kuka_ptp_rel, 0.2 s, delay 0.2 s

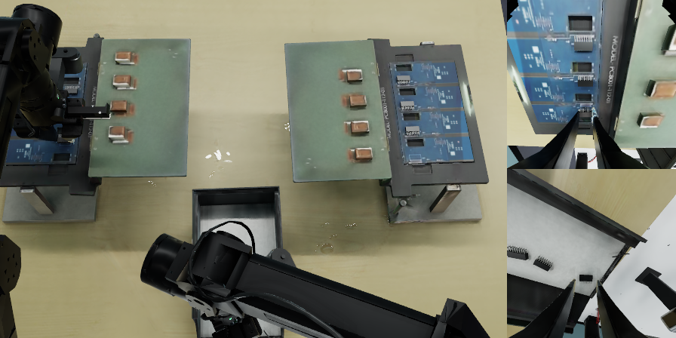R joints 65 109 92 -74 2 131, 160 14 98, -1 -2 -100, -92 -38 2, 29. L joints -5 128 130 -90 0 -5, 428 264 134, 3 1 -100, 0 -100 -1, 19. Camera 2 -23 958, 41 0 -91, -2 -100 -1

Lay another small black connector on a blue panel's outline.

R: PTP_REL {A1 -0.02, A2 0.01, A3 -0.51, A4 0.48, A5 -0.02, A6 -0.03}
R: GRIP(27.6)
L: PTP_REL {A1 0.01, A2 -0.25, A3 -0.86, A4 0.62, A5 0.02, A6 -0.08}
L: GRIP(9.0)
